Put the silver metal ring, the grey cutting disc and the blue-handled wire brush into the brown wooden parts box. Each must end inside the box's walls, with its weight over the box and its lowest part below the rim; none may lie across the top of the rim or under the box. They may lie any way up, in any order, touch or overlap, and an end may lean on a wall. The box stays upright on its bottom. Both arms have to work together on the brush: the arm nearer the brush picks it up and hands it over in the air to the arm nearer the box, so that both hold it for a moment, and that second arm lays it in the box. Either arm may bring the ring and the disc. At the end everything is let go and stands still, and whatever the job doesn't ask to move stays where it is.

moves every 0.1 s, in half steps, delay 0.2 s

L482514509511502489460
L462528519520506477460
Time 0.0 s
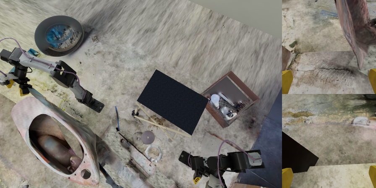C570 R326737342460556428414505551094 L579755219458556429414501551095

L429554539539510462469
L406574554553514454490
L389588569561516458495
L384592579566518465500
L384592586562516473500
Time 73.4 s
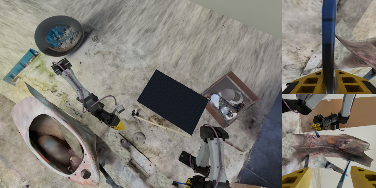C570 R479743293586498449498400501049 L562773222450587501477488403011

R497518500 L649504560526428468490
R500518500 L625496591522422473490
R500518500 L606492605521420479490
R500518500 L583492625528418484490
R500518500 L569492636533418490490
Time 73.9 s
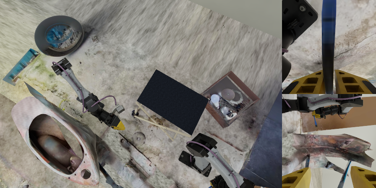C570 R479743293586499449499400500049 L601776223480598493541502409011

R499518498 L553494648538418501490
R500518500 L545494654539418508490
R500514500 L541496662535418513490
R500512500 L541498662534418514490
R499512498 L542498667527420509490
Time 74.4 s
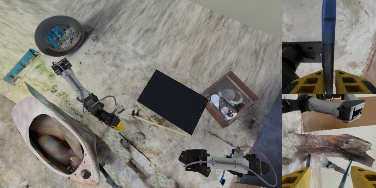C570 R479744293586499449499400500049 L620773249493600500588506454011

R499512498 L544498666522422503490
R500512500 L542500667518422497490
R500512500 L542504664515424493490
R499512498 L541508662511424489490
R499512498 L543510661509424486490
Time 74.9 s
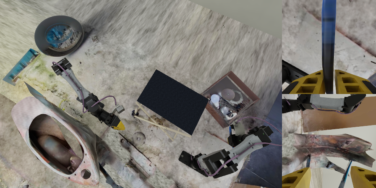C570 R479744293586499449499400500049 L633773285490599508599509510011

R500512500 L542512660507426482490
R500512500 L545514657506426478490
R500512500 L544520653506430475490
R499510498 L545524652506434475490
R500512500 L544536650506438475490
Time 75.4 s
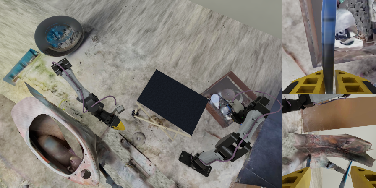C570 R479744293586500449499400500049 L645774321499599515583492555011

R500512500 L544544650509442476490
R500510500 L539572636504448482490
R499510498 L536592626499454486490
R499510498 L526614591490464493490
R499510498 L515626559482474499490
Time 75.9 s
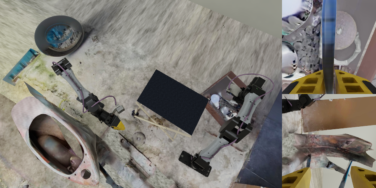C570 R479744293586500449499400499049 L656781354508596526557474578011

R500510500 L501610522478480501490
R500510500 L494588502477484503490
R500510500 L485554487480488503490
R499510498 L482528486484492502490
R499510498 L478520481485494504490
